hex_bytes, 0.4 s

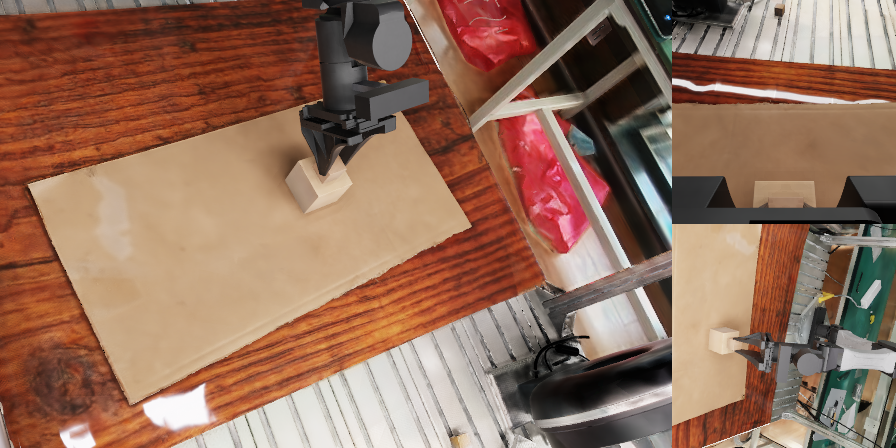R 277 663 423, 39 67 -63, -85 0 -53, 25. Camera 753, 36 83 42, 92 -39 0

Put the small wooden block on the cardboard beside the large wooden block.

9288266CD809835801FA2
